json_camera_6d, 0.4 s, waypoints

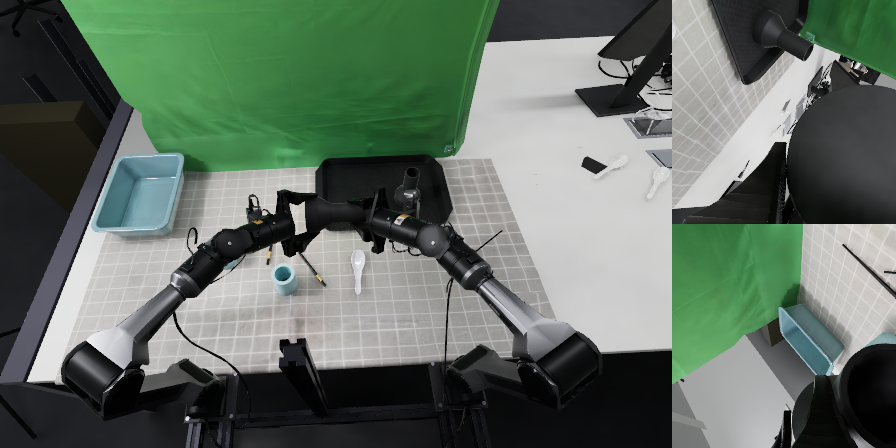R 43 -26 797, -65 -26 71, 3 93 36, 44. L -55 -21 796, 70 -30 65, -5 -93 -37, 80. Camera 950, -2 -54 -84
{"right": {"position": [0.043, -0.026, 0.797], "rotation": [0.757, -0.259, 0.600, 0.029, 0.931, 0.365], "gripper": 0.044}, "left": {"position": [-0.055, -0.021, 0.796], "rotation": [-0.717, -0.231, 0.658, -0.046, -0.926, -0.374], "gripper": 0.080}}

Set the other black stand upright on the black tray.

{"right": {"position": [0.042, -0.027, 0.797], "rotation": [0.757, -0.259, 0.600, 0.029, 0.931, 0.365], "gripper": 0.000}, "left": {"position": [-0.054, -0.021, 0.796], "rotation": [-0.718, -0.230, 0.657, -0.043, -0.927, -0.373], "gripper": 0.100}}
